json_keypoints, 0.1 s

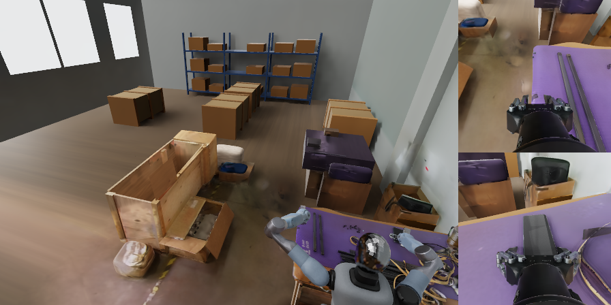R 805 -504 6, 70 -23 -68, -31 -95 0, 103. L 623 311 115, 57 -1 -82, 1 -100 1, 42. Camera -922 442 1565, 84 27 -47, 31 -95 0
{"right": {"points": [721.5, -476.5, 87.4, 824.6, -445.1, 6.3, 786.4, -562.0, 5.8]}, "left": {"points": [553.9, 311.3, 213.2, 622.9, 279.8, 115.2, 622.6, 341.6, 114.6]}}

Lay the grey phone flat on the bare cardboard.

{"right": {"points": [732.6, -488.2, 90.4, 835.4, -454.8, 9.7, 800.4, -573.0, 10.3]}, "left": {"points": [554.0, 311.2, 213.3, 622.9, 279.5, 115.2, 622.5, 341.7, 114.6]}}
